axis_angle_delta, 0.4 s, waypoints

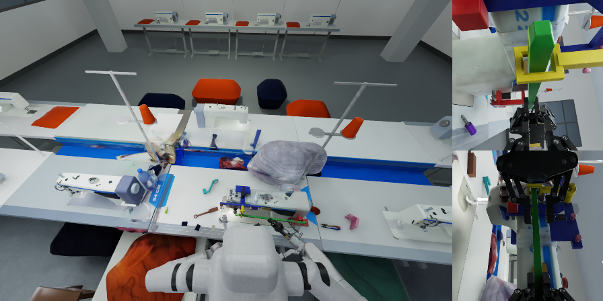R 276 -182 177, 67 74 2, -2 -1 100, 10. L 246 -102 180, 51 -86 2, -5 0 100, 18. Camera -42 72 1210, 64 0 -77, -1 -100 -1

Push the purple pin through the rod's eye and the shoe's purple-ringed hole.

right position: 0.2 0.9 0.2; rotation: 0.14 -0.76 -0.63 0.8; gripper: 0.0
left position: 0.0 0.0 0.0; rotation: 0.35 -0.86 0.36 0.1; gripper: 1.9
